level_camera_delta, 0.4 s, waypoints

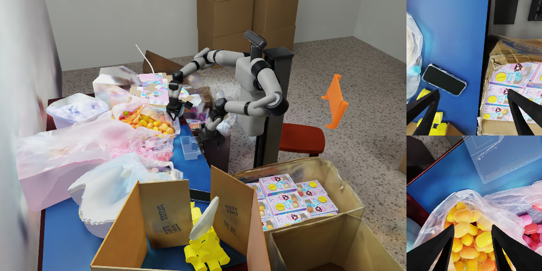R -165 1120 1829, 2 100 0, -28 0 -96, 47. L 35 1098 1481, 0 100 1, 94 0 35, 89. Camera 1296, 0 56 83, 100 0 0

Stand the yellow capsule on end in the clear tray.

R440514503501558501501
